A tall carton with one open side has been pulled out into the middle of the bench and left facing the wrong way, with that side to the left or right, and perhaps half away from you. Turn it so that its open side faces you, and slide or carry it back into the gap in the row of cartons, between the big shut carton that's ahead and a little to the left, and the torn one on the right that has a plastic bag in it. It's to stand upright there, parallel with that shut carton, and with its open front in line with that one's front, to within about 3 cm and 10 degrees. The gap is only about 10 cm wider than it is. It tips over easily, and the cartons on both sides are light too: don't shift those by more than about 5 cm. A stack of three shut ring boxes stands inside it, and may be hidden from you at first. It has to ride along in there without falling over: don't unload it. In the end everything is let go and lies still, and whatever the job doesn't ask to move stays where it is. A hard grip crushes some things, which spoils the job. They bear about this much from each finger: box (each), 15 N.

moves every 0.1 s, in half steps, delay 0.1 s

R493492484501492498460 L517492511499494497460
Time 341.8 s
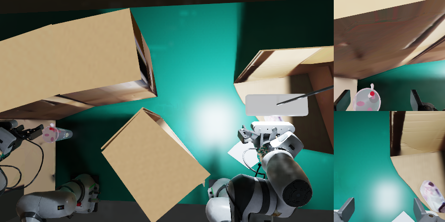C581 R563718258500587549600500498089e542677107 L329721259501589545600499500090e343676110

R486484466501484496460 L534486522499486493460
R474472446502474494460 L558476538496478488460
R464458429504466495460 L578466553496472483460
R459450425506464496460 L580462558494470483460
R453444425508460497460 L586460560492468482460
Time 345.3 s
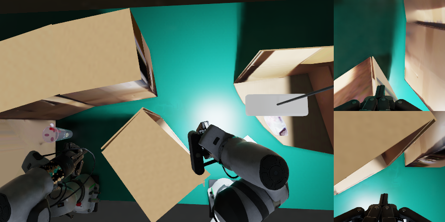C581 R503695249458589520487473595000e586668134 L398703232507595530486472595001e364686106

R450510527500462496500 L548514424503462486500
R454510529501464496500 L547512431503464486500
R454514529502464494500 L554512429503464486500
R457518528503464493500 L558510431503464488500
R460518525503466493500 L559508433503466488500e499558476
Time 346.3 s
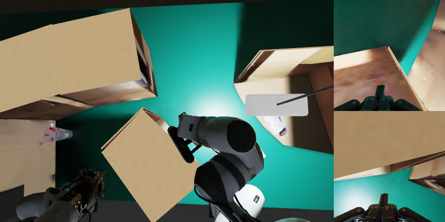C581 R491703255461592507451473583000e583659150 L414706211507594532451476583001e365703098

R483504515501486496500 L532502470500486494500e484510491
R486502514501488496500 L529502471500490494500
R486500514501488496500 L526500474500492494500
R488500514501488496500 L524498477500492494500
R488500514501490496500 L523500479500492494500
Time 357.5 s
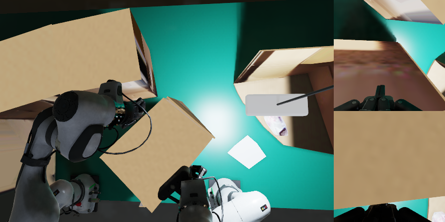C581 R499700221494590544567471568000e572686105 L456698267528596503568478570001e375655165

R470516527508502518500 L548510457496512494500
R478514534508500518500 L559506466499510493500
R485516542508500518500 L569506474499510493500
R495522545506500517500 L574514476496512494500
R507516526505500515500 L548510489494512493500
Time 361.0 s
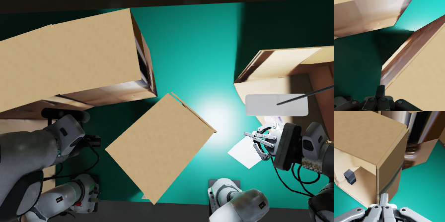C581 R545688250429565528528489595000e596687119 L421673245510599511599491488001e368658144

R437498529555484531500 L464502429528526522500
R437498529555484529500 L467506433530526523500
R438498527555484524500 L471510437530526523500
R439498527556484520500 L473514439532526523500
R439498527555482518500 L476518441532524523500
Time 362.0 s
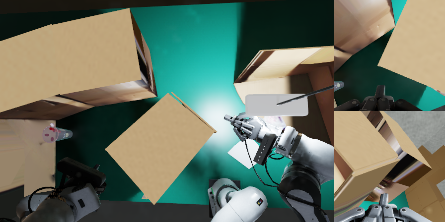C581 R530696265415530543514434574000e611707124 L421678220498594533589516458001e362673117

R444500533553480502500e556540576 L494544457531526525500
R444498533554478500500e553536584 L496548457531526525500
R445498534553478497500 L499554461528526526500
R447500535552480495500 L499556465528526526500
R451498536548480493500 L500558472526526526500
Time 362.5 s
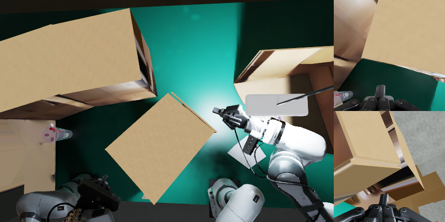C581 R520701272410521538501413550000e620710138 L425687211495590544578531446001e357683107

R458494535543482496500 L500554478525524523500
R466488532536484497500e523510572 L495544485522520520500
R474484526529488499500e516504558 L493534491521516517500
R482484523524492499500 L491524496518514514500
R487488521518496499500 L492518499516512513500
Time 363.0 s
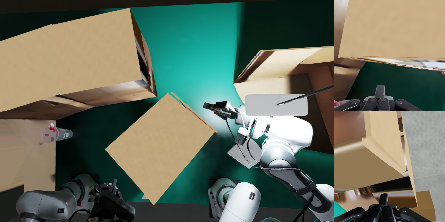C581 R513703277407519531490404528000e624712151 L429698205492585551568542440001e352690101

R490490520513496499500 L491512501515512510500
R490492520512498498500 L491508501513510510500
R489494522512498498500 L491506501514510508500
R489496522512498498500 L490506498514510508500
R489496522512498498500 L492506499514510508500
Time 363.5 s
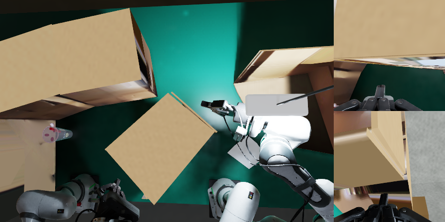C581 R511703278406518529487403519000e625712156 L430702205491584553563546438001e351692100

R492494520507500499500 L490502498514508508500
R495492517 L487498499512506507500
R498490514e502504516 L486492503513504505500
R498492514e502504512 L486490503513504505500
R499492513 L485488505513504505500
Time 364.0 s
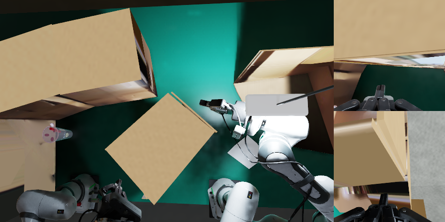C581 R510704280406519528485402515000e626713158 L431704204491584554561548437001e350693099

R498490510 L486488503513504505500
R498492506 L486490503511502504500
R499494504 L487492501507502503500
L491496501
L495498502
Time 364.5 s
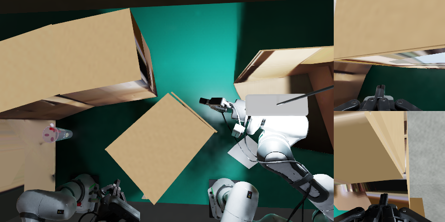C581 R509703281406518529486402515000e626713160 L429703204491581558559552438001e349695098

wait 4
L504498501
hold
hold
L504500500
L504500500
L504500500
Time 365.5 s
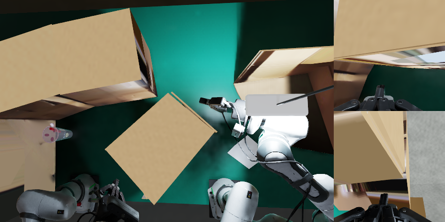C581 R509703281406518529486402516000e626713160 L428703205491580559559552439001e348696098

L504500500
L505498498
L503496497
L503496497
L503496497
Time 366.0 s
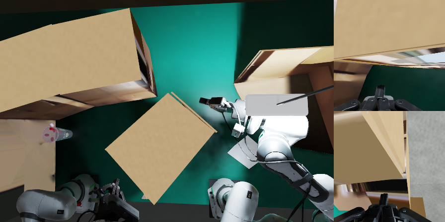C581 R509703281406518529486402516000e626713160 L429703205491581558559552438001e348695098

L501498496
hold
hold
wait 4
R484502491504500501500 L513502522510506496500
R466502482507502503500 L530502549521512491500
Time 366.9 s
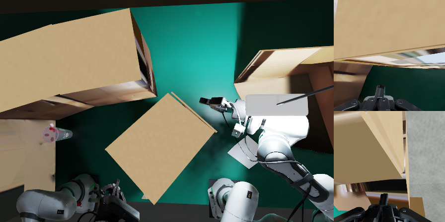C581 R509702281406518529486402516000e626713160 L429703205491580559559552438001e348695098

R454500471507502503500 L541504559521512491500
R447500461507502503500 L541514559515508495500
R451500461 L534514548507504499500
R460500465 L535508542
R473502472 L533504537
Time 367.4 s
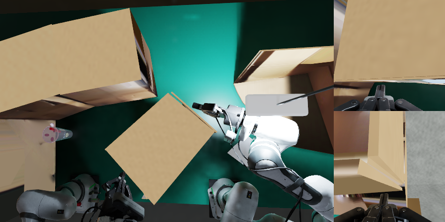C581 R502703276406516531488402512000e626714160 L436702213497575566558555440001e350695098

R477506476e500506496 L536500529
R473508470e501506496 L535498525
R468510466 L533498524
R464490460497492501500 L532482523
R461470456497492501500 L531466525
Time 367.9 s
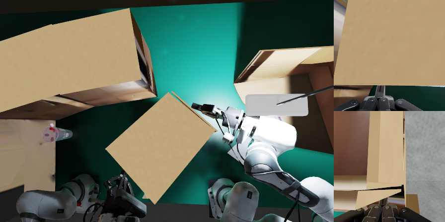C581 R502702276407515535488401511000e626714159 L437702214496575565558555440001e352693099

R460450456497492501500 L533448526
R458432455497490501500 L532430528503504497500
R456436454497490501500 L533424530506504496500
R453446455496488499500 L532426532506506496500
R451468456496486499500 L533444530506506496500
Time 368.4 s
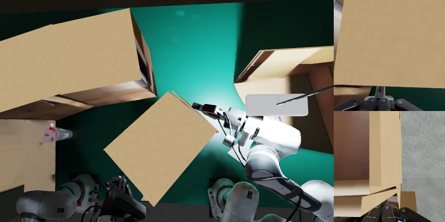C581 R502693276408514537489401511000e626712158 L437696214495577564558555440001e354691101

R449484456494484498500 L533458530506506496500
R446498457494484498500 L533470530506506496500
R444502456494482498500 L533474530508506497500
R444502456494482498500 L533474530508506497500
R444502456494482498500e498484516 L533474530508506497500
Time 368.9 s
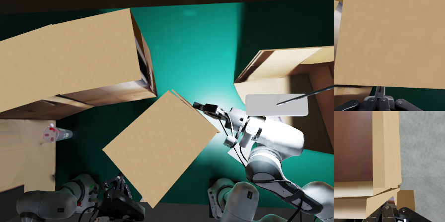C581 R503690275409514538490401511000e625712156 L437694214495577564558554439001e355688102

R444502456494482498500 L533474530508506497500
R444502456494482498500 L533474530508506497500
R444502456494482498500 L533474530508506497500
R444502456494482498500 L533474530508506497500
R444502456494484498500 L533474530508506497500
R444502456494484498500 L533474530508506497500
R461502452493484497500 L541472532507508499500
R477502445493486497500 L549472535505510498500
R504504437489488496500 L565470541504516500500
R526502431486490497500 L580472547501520503500
R515498431487490499500 L576476546504520501500
R524492430486490503500e481514423 L584476553502522501500
R526488429485488505500e477514424 L589476557502524501500
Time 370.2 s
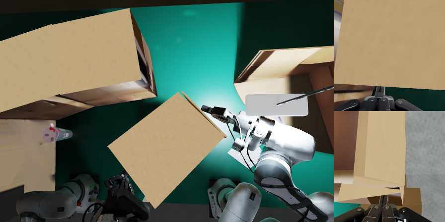C581 R512692273410520540485402515000e623712146 L441692216496578562552554435001e357685105

R521488431485488505500 L590476555504524501500
R529490434485486505500 L599474565504526501500
R532488437484486507500 L605474572503528503500
R526484441484484509500e476496454 L603472571504528501500
R525480450480482513500e480484470 L607474582502528501500
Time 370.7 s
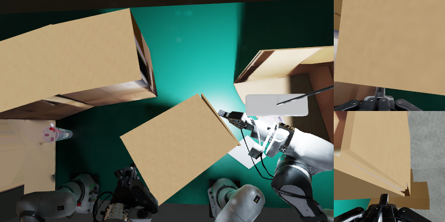C581 R527694268413525542484404524000e618714132 L449692223498580560542555428001e362678112

R523480460477478514500 L611474590502530501500
R511484468480478511500 L606476586502530501500
R502486486478474513500 L605476592503530499500
R491486501475472514500e511436552 L603478593503530497500
R478486506473472513500e513428559 L598478583504526495500
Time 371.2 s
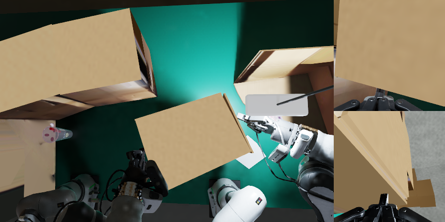C581 R542693266411524539488406533000e615714127 L457692237499581558529556422001e369670123

R471484525473468513500 L598478584502524494500
R467482539473466513500 L598478583502524494500
R461480543475466514500 L596478577503522493500
R458476546477466514500 L595478568504520491500
R454472540480468513500 L594478557504518489500
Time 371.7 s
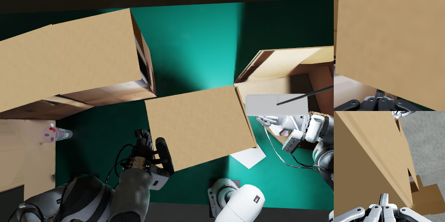C581 R549694272407523528491411544000e618709136 L462693253498582557521556420001e376665136

R451470530482470512500 L591476543504518489500
R450466523485474511500 L590476534505518487500
R447466513487476510500 L585476524505518487500
R446464506488478508500 L584478516507516488500
R443464503488480508500 L582478511507516488500
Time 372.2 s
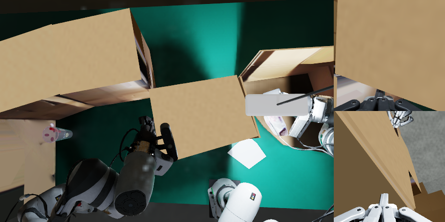C581 R552695280404520519491413549000e623707150 L464693262498583556519555419001e379663144

R443464503488480508500 L580480510507514488500
R443464503490480509500 L580480510505514487500
R440464504490478509500 L579482512505514487500
R439462501493480508500 L576482509505514487500
R437460496493482508500 L574480504505514487500
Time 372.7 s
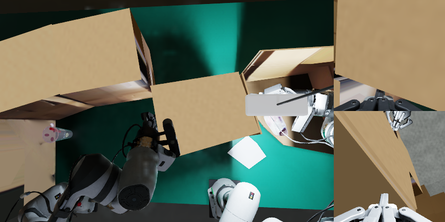C581 R553695283403519515491415552000e624707155 L466693265498583556518556419001e381662147

R435458489493484506500 L572480497506514485500
R433460484494484504500 L571480494506516485500
R432460481496484505500 L570482492505516487500
R432460481496484505500 L570482492505514487500
R431460483496484505500 L570482492505514487500
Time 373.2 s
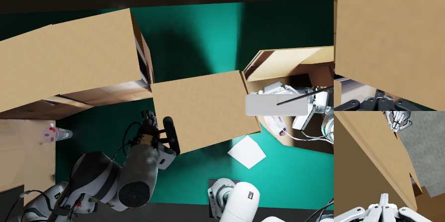C581 R553695284403519514491415553000e624706157 L466692267498583556518556419001e382662148

R433460484496484505500 L570482492506514485500
R433460484496484505500 L570482492506514485500
R433460484496484505500 L570482492506514485500
R433460484496484505500 L570482492506514485500
R433460484496484505500 L570482492506514485500
R433460484496484505500 L570482492506514485500
R433454495494486504500 L570478498505514487500
R431450505494486504500 L569472504505514487500
R429438526492488503500 L567464521507514488500
R427430542491490501500 L566460535507516488500
R423420562489494500500 L564454549507516488500
R423414575490496498500 L564452560507516488500
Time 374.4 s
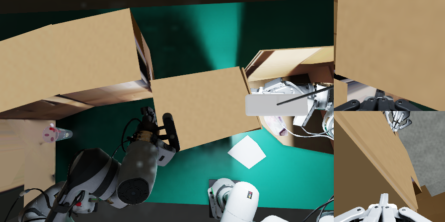C581 R553693288403519514491417554000e624704161 L466690270498582557518557419001e382662151

R422418566490496498500 L566456550505514487500
R419420567491496496500 L563456558507516488500
R419422569489498496500 L562454561506516490500
R420428554491498496500 L562458549506516490500
R419428562489498496500 L559460556506516490500
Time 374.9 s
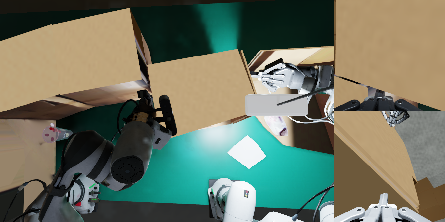C581 R551687302405524518491420559000e622697172 L464685284499581558517557420001e385661160

R416428565489500496500 L559462562508516490500
R417432555491498496500 L560468548506514490500
R414430565491498496500e448436581 L560472559508514490500
R413430571489500496500e442438586 L560474565506514490500
R415432561493498497500 L565480554506516490500
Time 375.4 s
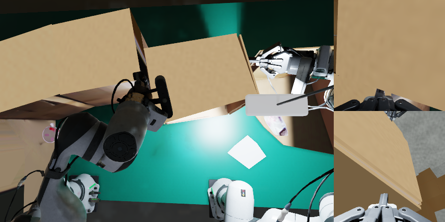C581 R549683314407530521491425565000e617691182 L462680297499580560515559421001e387662170

R415434567493500495500 L566486561506516490500
R415436572493500491500 L568492566504516489500
R420438560495500491500 L573496555504516489500
R416440565494500489500 L573504566506516490500
R414440569494500489500 L572510574508514490500
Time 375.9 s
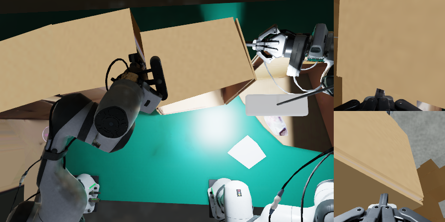C581 R547682328409534524493430571000e611687194 L459677310501580560514560421001e389664180

R416440554496500490500 L575514567508514490500
R414440558496498490500 L573520577510512491500
R413440556496498490500 L574524579509512493500
R416436548497496492500 L576526574509514493500
R416434542499496493500 L578528568509514493500
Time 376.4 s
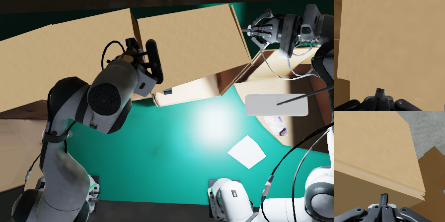C581 R544685342413541527493436576000e604684206 L457677323503579561513560421001e391667189

R416428531500494494500 L579530560509514493500
R418424521501494496500 L581530550508514490500
R418418510503492497500 L584528542508512490500
R419416504504492500500 L584526534506512490500
R419412498504490500500 L583526529506514490500
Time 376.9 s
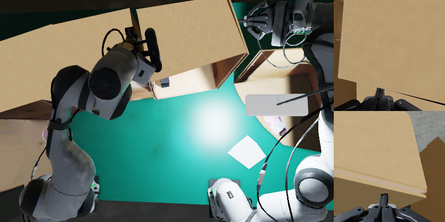C581 R543689351416546528493440580000e598685215 L456678332503578562512562422001e393671197

R418412495506490500500 L582526526506514490500
R416410494506490500500 L582526526506514490500
R418408495506490500500 L582526526506514490500
R419408493506490500500 L582526526506514490500
R419406487507488503500 L582524522506512490500
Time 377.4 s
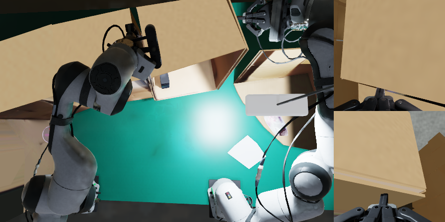C581 R543690355417549528493442581000e595686218 L456679335503578563511562422001e393672199

R419402482509488504500 L581524518506512490500
R420400479509488504500 L583522514504512489500
R420400474509488504500 L582522511505512487500
R420400474509488506500 L582522511504512489500
R418402474509488506500 L581522509504512489500
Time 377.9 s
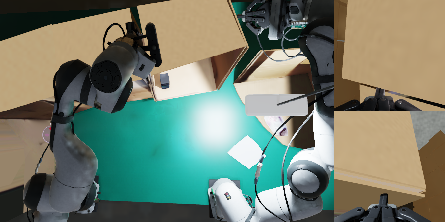C581 R543691356418550529493442581000e594686220 L456680336503577563511563423001e393673201

R418402474509488506500 L581522509504512489500
R418402474509488504500 L581522509504512489500
R418402474509488504500 L581522509504512489500
R417402475509488504500 L581524509504512489500
R418402474509488504500 L581524509504512489500
R418402474509488504500 L581524509504512489500
R422402475509484504500 L582528511504508489500
R425404477509478506500 L581534513504504489500
R428408480509478506500 L583550518504504489500
R430412487510482506500 L585562524504504489500
R430414491513484510500 L587570526504506489500
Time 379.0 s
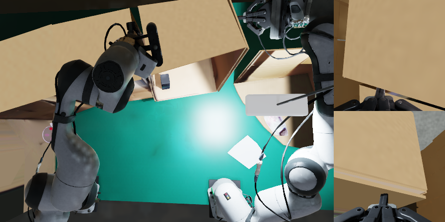C581 R543692355418552525490444582000e592687222 L456681337502577563511563423001e394674201

R430412491515484510500 L586570528505506487500
R430410487514484512500 L587566524504508484500
R426404485514484512500 L584556516504508484500
R422402484517482511500 L583552514502508484500
R420402485517482511500 L581548509502508484500
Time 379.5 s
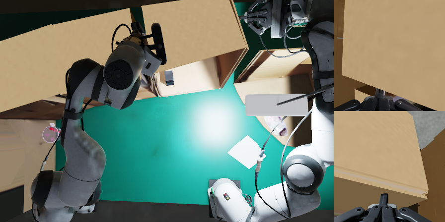C581 R545694357419553525491445583000e592688223 L458687341500577564511564424001e396677203

R420404485517482511500 L581548509502510484500
R422404486517482511500 L582548509502510484500
R422406486517482511500 L582550509502510484500
R422404486517482511500 L582550509502510484500
R420402485517484511500 L581544507502510484500
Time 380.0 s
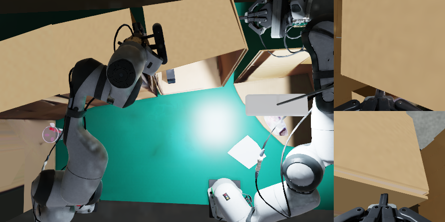C581 R546695357419553525490445583000e592689224 L458690342499577564511564424001e397678203

R420400485517484511500 L580538504503510482500
R418398484517484511500 L581534502503510482500
R418398484517484511500 L580532500503510482500
R418398484517484511500 L581530498502510484500
R418398484517484511500 L581530498502510484500
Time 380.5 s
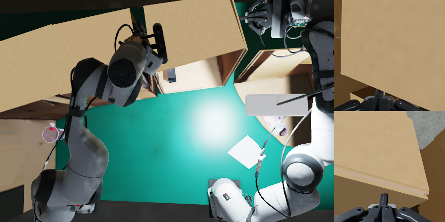C581 R546696357419552525490445583000e591689224 L458692343499577564511564424001e397679203

R418398484517484511500 L581530496502510484500
R418398484517484511500 L581530496502510484500
R418398484517484511500 L581530496502510484500
R418398484517484511500 L581530496502510484500
R418398484517484511500 L581530496502510484500
R418398484517484511500 L581530496502510484500
R420400490518484509500 L583532497502510484500
R422400497516484509500 L583536497502510484500
R423404508514484508500 L586546500502510484500
R424408517514486508500 L589554503502510484500
R425406521513486510500 L589558503502510484500
R423404519514486512500 L587556505502510484500
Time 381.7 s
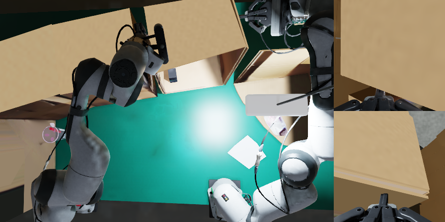C581 R547697360420555525489446584000e588691228 L459693343500577564511564424001e397679203

R422408505514486514500e445506536 L585556502505510483500
R422412497516486515500 L584558501505510483500
R422416484516486515500 L581560496503510482500
R424418480516486515500 L581560492502510484500
R423410471516486513500 L580552483502510484500
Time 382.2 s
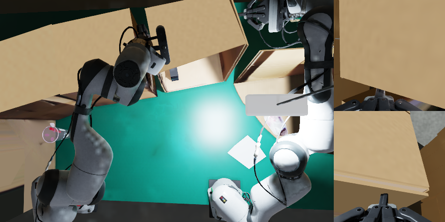C581 R547702364420555524489447584000e585695233 L459699345500576565511564424001e399680203

R423404461517484511500 L581546476502510484500
R425412455517484511500 L580552467502510486500
R428420449518484509500 L581556459500510485500
R449432456516484509500 L561552466500510485500
R467442463516484509500 L544546477497508486500
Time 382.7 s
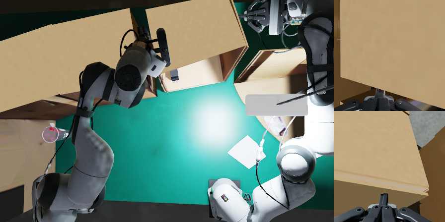C581 R548703362419553525491446584000e589695230 L460699344501575566511566426001e399679200

R473446472515484506500 L536544484497508486500
R484448481515486506500 L523542492496508488500
R494448483516486504500 L513540494496508490500
R503448486516488504500 L506538496495508491500
R510440491517490505500 L501536498494506493500
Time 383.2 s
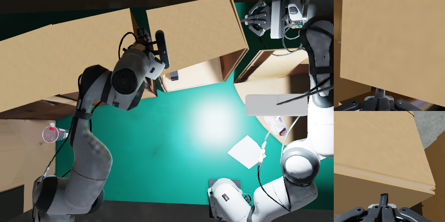C581 R549706360418553522489447584000e592695228 L460699343505574567512566426001e399677197

R514430497519492506500 L498534499496504494500
R515424500519492506500 L497530501496504494500
R513422501521492506500 L496528500496504494500
R509422504521494506500e484496509 L496526500496504494500
R507424505521494506500 L495526502498504495500
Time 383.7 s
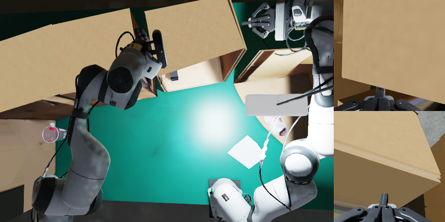C581 R553709359418553521488448585000e592697229 L458700343505575566513565425001e398676197

R505424504519494506500 L497526501498504495500
R499422502520494504500 L498530499497504497500
R497420503520494504500 L499534497495504496500
R493418501521494502500 L501534498494504498500
R493418501521494502500 L501536498494504498500
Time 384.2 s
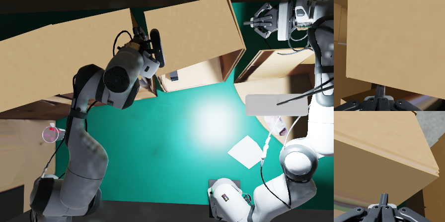C581 R555710359417551520489448585000e592698229 L457698344507574567513566426001e397675196

R493418501521494502500 L501536496494502498500
R493420501521494502500 L501536496
R494428500517496500500 L501532498
R496448499513498501500 L502520501
R497472497507498499500 L501510503
